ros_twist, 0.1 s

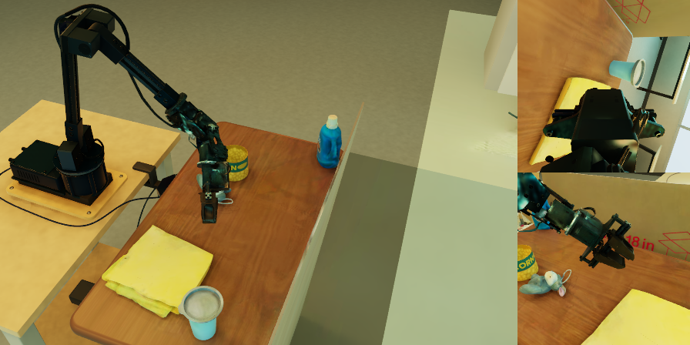R 314 -58 93, 33 -73 -59, 28 -52 80, 14. Camera 600 -584 730, -26 70 -67, 94 35 0

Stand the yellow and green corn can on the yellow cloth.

twist: {linear: {x: -0.020, y: 0.077, z: 0.007}, angular: {x: 0.27, y: 0.13, z: 0.02}}
gripper: {position: 0.018}
